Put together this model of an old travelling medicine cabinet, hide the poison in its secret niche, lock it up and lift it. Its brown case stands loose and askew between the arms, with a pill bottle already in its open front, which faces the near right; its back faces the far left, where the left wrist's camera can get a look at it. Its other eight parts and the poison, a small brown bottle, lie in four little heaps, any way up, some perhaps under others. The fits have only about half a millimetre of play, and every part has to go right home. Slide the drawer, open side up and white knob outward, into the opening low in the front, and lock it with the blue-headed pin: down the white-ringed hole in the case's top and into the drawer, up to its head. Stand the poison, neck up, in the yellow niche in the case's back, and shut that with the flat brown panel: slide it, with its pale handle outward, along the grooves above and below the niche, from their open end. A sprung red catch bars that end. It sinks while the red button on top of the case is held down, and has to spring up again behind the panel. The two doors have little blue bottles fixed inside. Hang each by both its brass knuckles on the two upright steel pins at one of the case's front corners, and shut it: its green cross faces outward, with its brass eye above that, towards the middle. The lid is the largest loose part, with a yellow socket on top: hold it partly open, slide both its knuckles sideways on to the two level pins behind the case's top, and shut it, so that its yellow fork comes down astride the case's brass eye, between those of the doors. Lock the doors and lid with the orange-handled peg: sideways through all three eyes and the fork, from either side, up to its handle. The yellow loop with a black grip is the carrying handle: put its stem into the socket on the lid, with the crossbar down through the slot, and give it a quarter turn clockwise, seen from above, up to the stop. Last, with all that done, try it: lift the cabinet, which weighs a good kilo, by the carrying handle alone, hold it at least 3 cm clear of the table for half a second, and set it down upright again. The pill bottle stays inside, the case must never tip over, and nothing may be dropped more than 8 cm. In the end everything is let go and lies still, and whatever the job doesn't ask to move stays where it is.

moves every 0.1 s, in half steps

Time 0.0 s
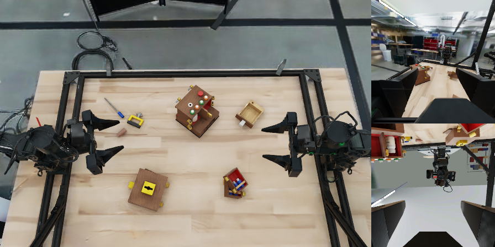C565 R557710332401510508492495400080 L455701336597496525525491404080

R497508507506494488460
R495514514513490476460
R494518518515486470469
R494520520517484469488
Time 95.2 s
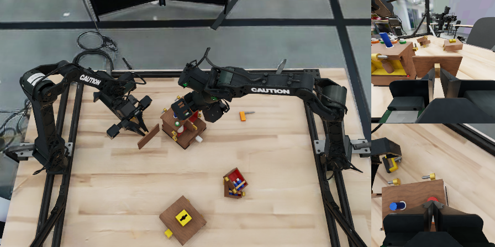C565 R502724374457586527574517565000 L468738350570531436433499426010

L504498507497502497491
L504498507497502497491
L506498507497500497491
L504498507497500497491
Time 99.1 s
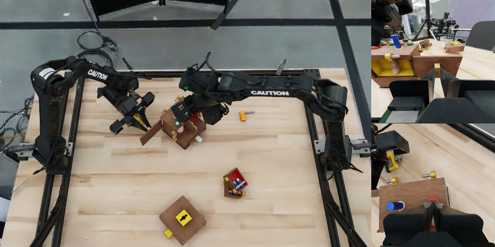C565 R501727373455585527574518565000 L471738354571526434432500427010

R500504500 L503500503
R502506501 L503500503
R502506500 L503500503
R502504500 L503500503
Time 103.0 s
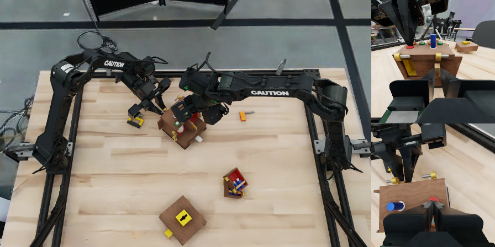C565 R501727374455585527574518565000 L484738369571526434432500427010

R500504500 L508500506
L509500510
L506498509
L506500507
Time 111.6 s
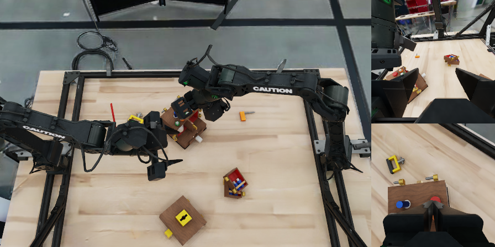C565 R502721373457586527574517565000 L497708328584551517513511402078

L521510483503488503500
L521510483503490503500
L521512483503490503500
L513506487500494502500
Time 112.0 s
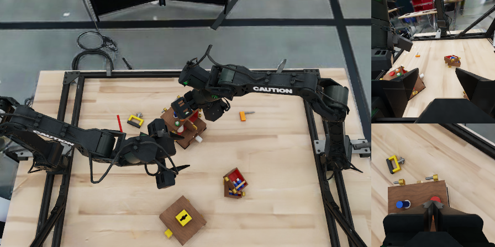C565 R502721373457586527574517565000 L501709325582552524520513403078

L513508487500494502500
L516512488503492503500
L521514483503492503500
L519516485501490504500
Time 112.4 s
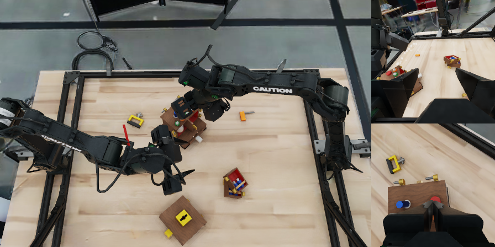C565 R502721373457586527574517565000 L504711322580553529525515404078

L521514485500490502500
L521514485503490503500
L521514483503492503500
L516512488500494502500
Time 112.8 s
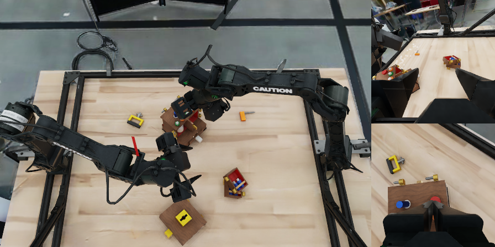C565 R502721373457586527574517565000 L508714319577554534530517406078

L516514490500492502500
L520516487503492503500
L521516485503492503500
L522516487503492503500
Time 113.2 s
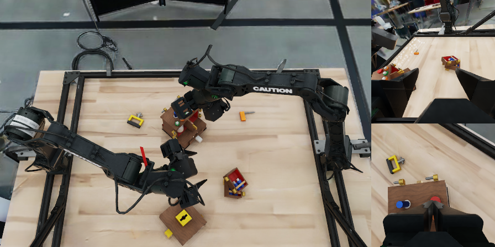C565 R502721373457586527574517565000 L512717316574554539535518408078

L520516487501492504500
L520518487501492504500
L521518485503492503500
L518514488502494501500
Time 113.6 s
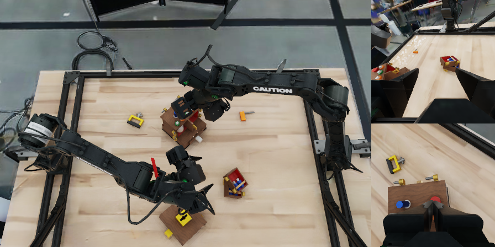C565 R502721373457586527574517565000 L516720313571555544540520410078

L516514490500494502500
L518516490501494504500
L522518487503492503500
L521518485502492501500
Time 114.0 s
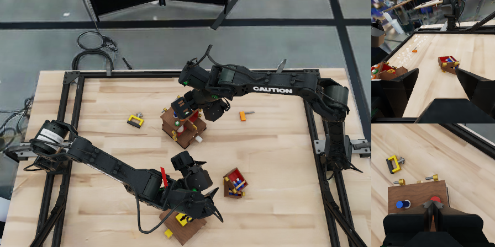C565 R502721373457586527574517565000 L520723311568555548544522413078

L520518487502492501500
L520518489500492502500
L520518489501492504500
L516514490501494504500
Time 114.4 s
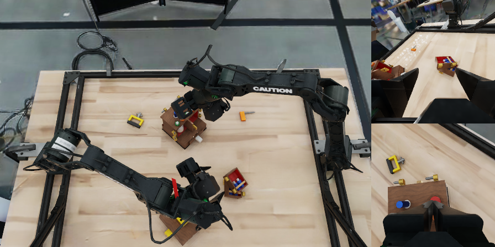C565 R502721373457586527574517565000 L524726309565556552548523415078

L517514492502496501500
L519518492502494501500
L521520491503494503500
L521516491500494502500
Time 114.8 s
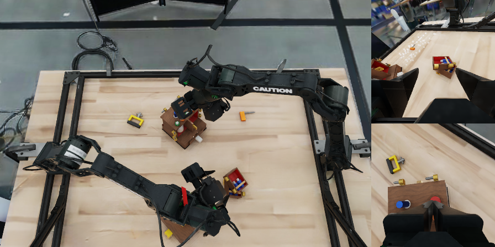C565 R502721373457586527574517565000 L528730307562556555551524418078

L517516494502494501500
L515516492
L515514494500496502500
L513512495501496504500
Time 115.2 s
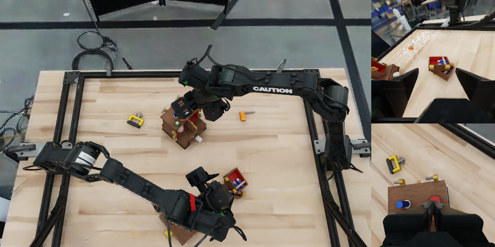C565 R502721373457586527574517565000 L531732305560556557553525419078

L508508498
L506508501
L507510504
L510508506
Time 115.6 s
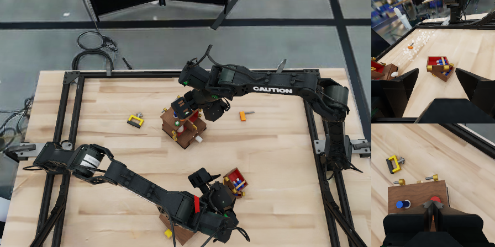C565 R502721373457586527574517565000 L532734306559556558554526420078

L507510504
L507510504
L507508504
L507508503
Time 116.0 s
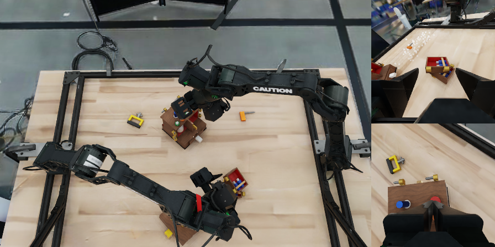C565 R502721373457586527574517565000 L534735306559556558554526420078

L505506505500498502500
L505508505
L505508505
L507508503
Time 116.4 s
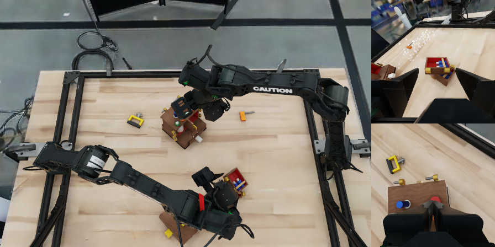C565 R502721373457586527574517565000 L535736307558557558555526421078

L507508504
L507508503
L505508503
L504508501
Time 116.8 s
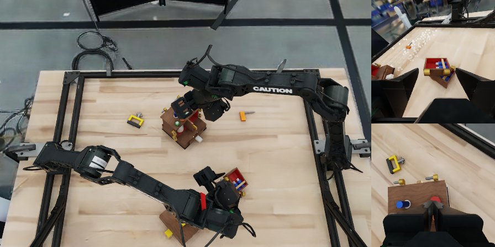C565 R502721373457586527574517565000 L536737308558557558555526421078

L502504501
L500504502
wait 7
L506508507504500499500
L513516513
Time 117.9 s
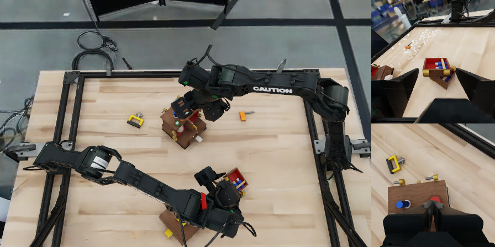C565 R502721373457586527574517565000 L537739309558556559555527421078

L513518511
L515516513
L518514514
L511506510
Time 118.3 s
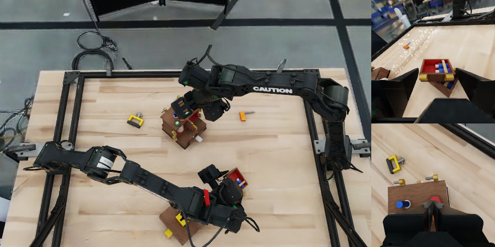C565 R502721373457586527574517565000 L540742312558556559555527421078

L506506509502500500500
L507506504
L505506505
L505502503
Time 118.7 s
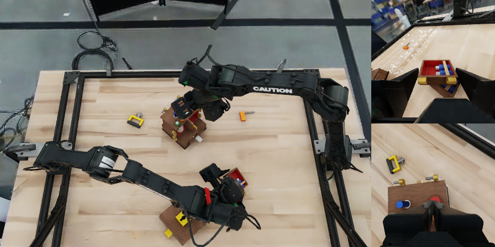C565 R502721373457586527574517565000 L541743313558555560555527421078

L502502501500500500460
L502498500500502500460
L500498500500500500460
L500500500500500500460
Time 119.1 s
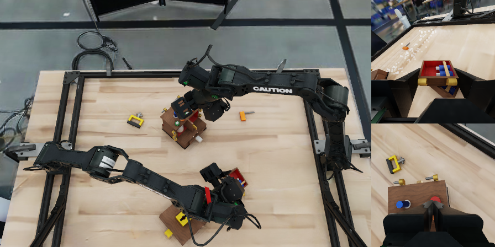C565 R502721373457586527574517565000 L541744313558555559554528421066

L502496500500500500460
L500500500500500500460
L498494500
L495492505
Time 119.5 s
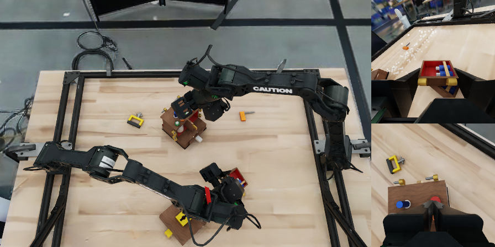C565 R502720373457586527574517565000 L541743313558555559554528421066

L488482511
L483470516
L478462522
L476456522
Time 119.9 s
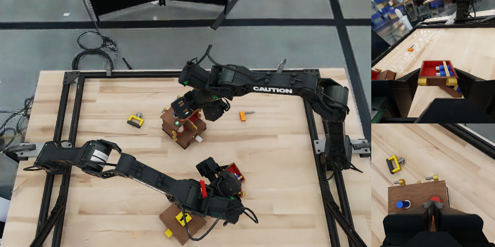C565 R502720373457586527574517565000 L537737316558555559555527421066

L487472513
L495490505
hold
hold
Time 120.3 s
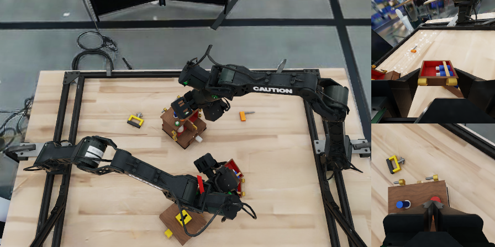C565 R502721373457586527574517565000 L536734317558555559555527421066

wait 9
R508500490487504497540 L496494499510510498490
R511496479476510495540 L492486500517520494490
R514494474470512493540 L489484498521526495490
R514494472470512493540 L489482498521526493490
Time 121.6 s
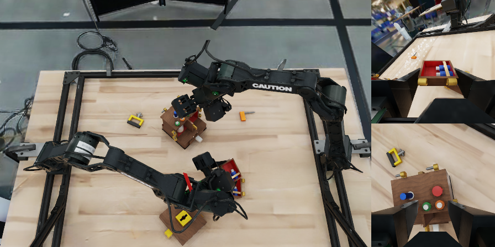C565 R504720369461591516579523557049 L535732317568547556544535417066

R511494479478508495529 L492488500515518494490
R512496481478508495515 L491486498515518494490
R513496476474510494500 L491482498517522494490
R511496479476510495500 L492488500515520494490
